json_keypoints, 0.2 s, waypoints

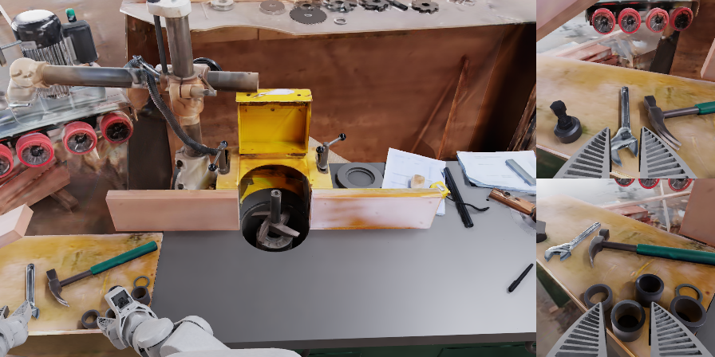R 483 329 47, 58 53 -62, 67 -74 0, 56. L 475 547 94, 78 24 -57, 30 -95 1, 37. Camera -116 -17 1030, 74 -4 -67, -5 -100 1
{"right": {"points": [412.6, 265.9, 120.5, 457.0, 357.7, 46.6, 508.3, 301.1, 46.6]}, "left": {"points": [380.9, 518.3, 163.2, 483.4, 520.6, 94.7, 466.2, 574.4, 94.2]}}

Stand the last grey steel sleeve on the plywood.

{"right": {"points": [395.9, 248.8, 153.8, 440.1, 340.4, 79.5, 492.0, 283.5, 80.0]}, "left": {"points": [381.1, 518.3, 163.4, 483.8, 519.9, 94.9, 466.2, 575.1, 94.4]}}
